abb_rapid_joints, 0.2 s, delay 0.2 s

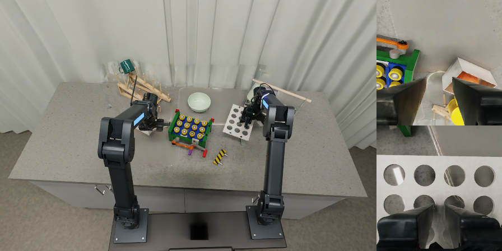R joints -8 148 116 -51 -20 106, 511 -268 97, 14 32 -94, 92 -39 0, 14. L joints -9 112 76 -39 -1 -4, 408 196 183, 24 -2 -97, 10 100 0, 35. Camera -164 44 1059, 56 -2 -83, -3 -100 0
T_ROB_R: MoveAbsJ [-8.1,148.1,116.1,-51.4,-19.6,106.4], vmax, fine, tool0;
T_ROB_R: g_MoveTo 14.4;
T_ROB_L: MoveAbsJ [-9.1,111.8,75.7,-38.7,-1.4,-3.6], vmax, fine, tool0;
T_ROB_L: g_MoveTo 35.1;

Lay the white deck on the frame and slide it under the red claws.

T_ROB_R: MoveAbsJ [-2.8,138.8,126.4,-73.0,-10.3,113.6], vmax, fine, tool0;
T_ROB_R: g_MoveTo 0.0;
T_ROB_L: g_MoveTo 34.8;
